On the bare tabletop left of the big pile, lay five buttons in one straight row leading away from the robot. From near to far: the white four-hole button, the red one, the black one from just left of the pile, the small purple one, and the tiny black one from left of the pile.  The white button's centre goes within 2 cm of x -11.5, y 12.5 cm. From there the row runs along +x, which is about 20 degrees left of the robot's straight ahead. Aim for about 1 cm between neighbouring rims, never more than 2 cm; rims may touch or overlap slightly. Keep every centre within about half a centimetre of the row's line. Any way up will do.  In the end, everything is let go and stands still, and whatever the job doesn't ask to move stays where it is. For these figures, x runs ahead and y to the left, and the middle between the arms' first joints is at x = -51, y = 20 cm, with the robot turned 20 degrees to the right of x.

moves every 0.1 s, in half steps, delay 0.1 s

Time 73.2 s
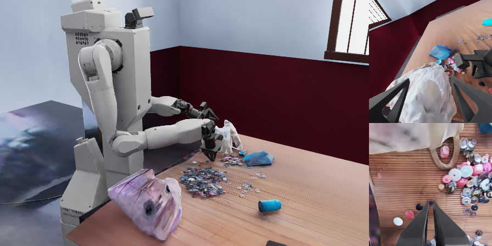C520 R539720700518596522582498442011e424679667 L544681739588535466455532416089e400671808

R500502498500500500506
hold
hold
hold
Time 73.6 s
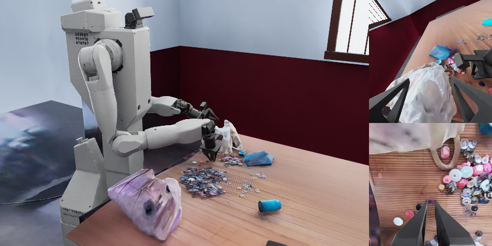C520 R539720701518596522582498443017e424679667 L544681739588535466455532416089e400671808

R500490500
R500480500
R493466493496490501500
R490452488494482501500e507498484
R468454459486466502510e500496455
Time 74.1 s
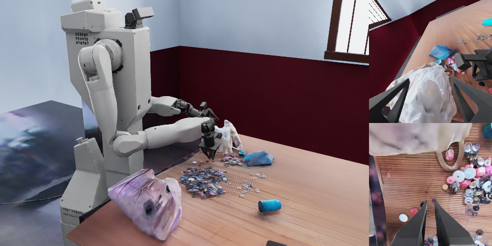C520 R536717702514596523584501447017e424679665 L544681739588535466455532416089e400671808

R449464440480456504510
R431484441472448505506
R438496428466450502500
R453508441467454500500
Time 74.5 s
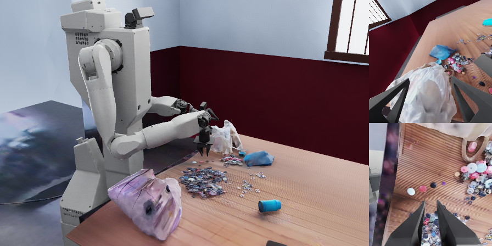C520 R526711694505599513597498476026e423678653 L544681739588535466455532416089e400671808

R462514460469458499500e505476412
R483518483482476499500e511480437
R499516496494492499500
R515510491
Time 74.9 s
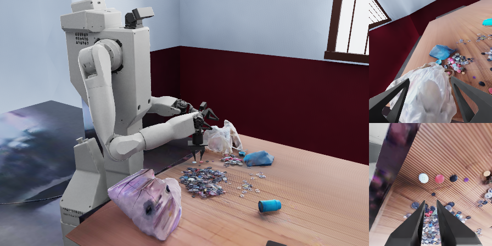C520 R518714689503600499600497500026e423675639 L544681739588535466455532416089e400671808

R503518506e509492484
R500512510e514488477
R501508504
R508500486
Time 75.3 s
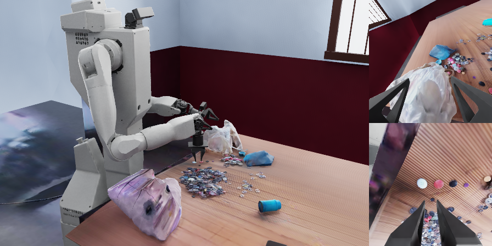C520 R519717692503600500600497501026e424674638 L544681739588535466455532416089e400671808

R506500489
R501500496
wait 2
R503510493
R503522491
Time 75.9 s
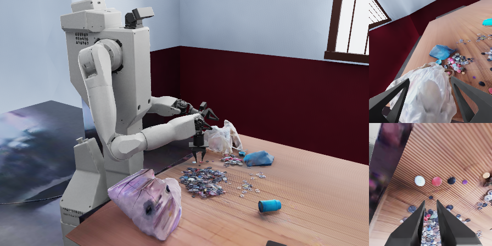C520 R520717690504600499600496500026e424674637 L544681739588535466455532416089e400671808

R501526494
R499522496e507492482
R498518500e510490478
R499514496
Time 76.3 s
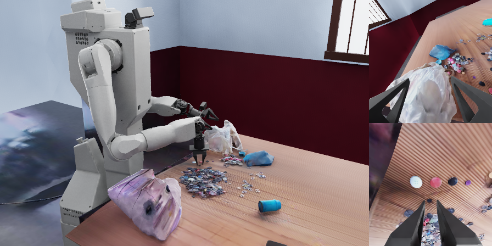C520 R519722690504600499600496500026e424673636 L544681739588535466455532416089e400671808

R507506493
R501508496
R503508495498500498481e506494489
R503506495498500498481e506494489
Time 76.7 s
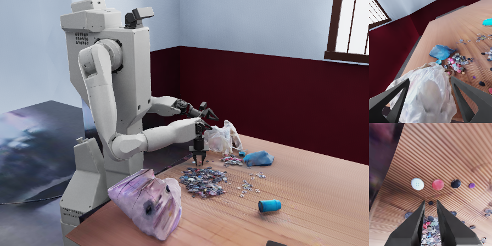C520 R519722690503600499600497500021e425672634 L544681739588535466455532416089e400671808

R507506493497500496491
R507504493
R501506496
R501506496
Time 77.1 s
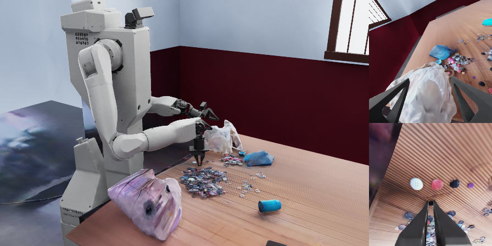C520 R520722690504600499600496500011e426672633 L544681739588535466455532416089e400671808

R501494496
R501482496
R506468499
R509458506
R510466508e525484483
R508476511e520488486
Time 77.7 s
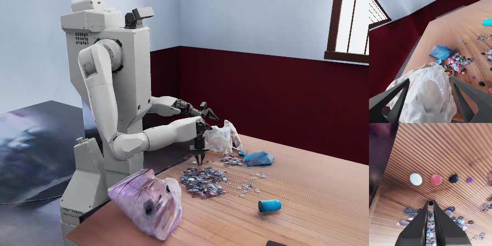C520 R522718688505600497600495499011e428671632 L544681739588535466455532416089e400671808

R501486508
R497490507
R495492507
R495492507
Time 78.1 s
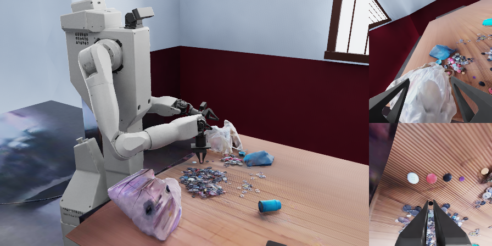C520 R522717688505600497600495499011e430669631 L544681739588535466455532416089e400671808

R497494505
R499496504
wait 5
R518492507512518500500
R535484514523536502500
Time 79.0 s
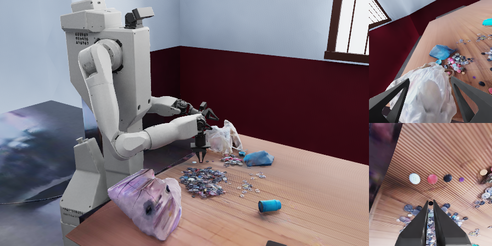C520 R522716689504600499600496498011e430670631 L544681739588535466455532416089e400671808

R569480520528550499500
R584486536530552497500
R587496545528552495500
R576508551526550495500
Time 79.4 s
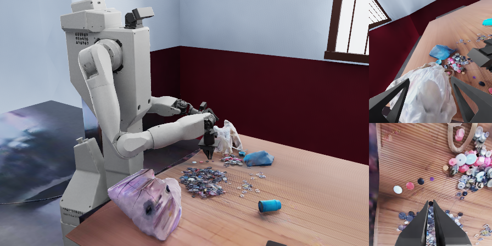C520 R536712691510598515593496463011e432672641 L544681739588535466455532416089e400671808

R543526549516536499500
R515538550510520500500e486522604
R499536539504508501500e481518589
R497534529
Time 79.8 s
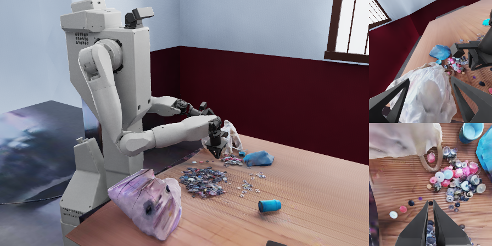C520 R545716697516596521582499443011e433675657 L544681739588535466455532416089e400671808

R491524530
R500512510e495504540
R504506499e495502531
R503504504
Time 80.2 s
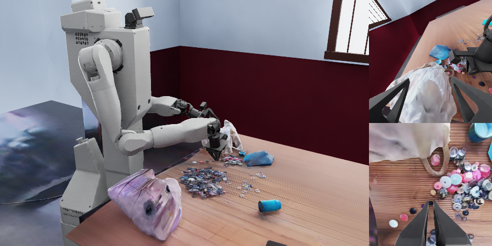C520 R545719700516596521581499442011e431677665 L544681739588535466455532416089e400671808

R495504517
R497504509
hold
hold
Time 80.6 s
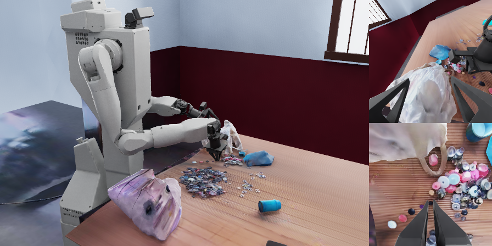C520 R545720701516596521581499442011e431677667 L544681739588535466455532416089e400671808

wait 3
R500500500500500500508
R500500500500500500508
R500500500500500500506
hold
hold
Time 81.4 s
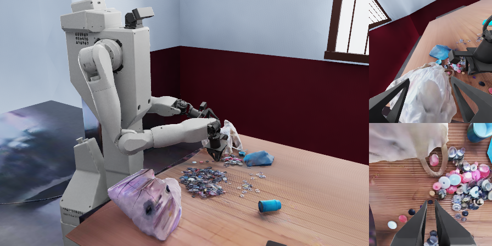C520 R545720701516596521581500442017e431677667 L544681739588535466455532416089e400671808

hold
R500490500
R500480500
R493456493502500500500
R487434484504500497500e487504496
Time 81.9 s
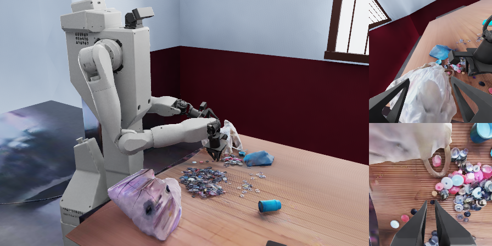C520 R543719702514596523582502443017e430677667 L544681739588535466455532416089e400671808

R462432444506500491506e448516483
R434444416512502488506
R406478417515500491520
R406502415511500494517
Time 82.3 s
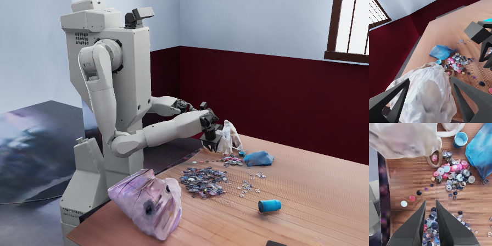C520 R536704693521593530582500443026e422680664 L544681739588535466455532416089e400671808

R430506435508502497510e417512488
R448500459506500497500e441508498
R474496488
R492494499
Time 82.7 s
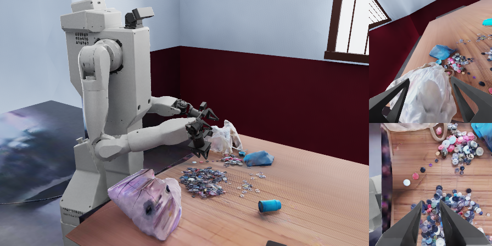C520 R523706680523591534581501442039e406682660 L544681739588535466455532416089e400671808

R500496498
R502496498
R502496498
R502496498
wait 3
